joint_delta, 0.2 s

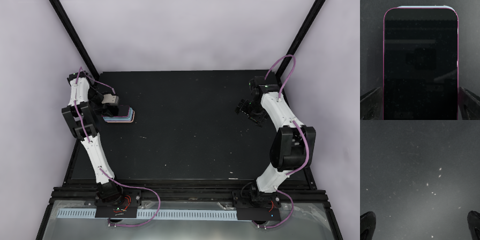R joints 2 98 80 -63 0 37, 346 -296 125, 16 1 -99, -57 -81 -10, 93. L joints 20 140 128 -87 22 112, 434 396 74, 0 -40 -92, -100 1 0, 71. Camera -156 -1 940, 52 3 -86, 1 -100 -3

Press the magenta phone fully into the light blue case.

R500500500500500500499 L498496489508500498459
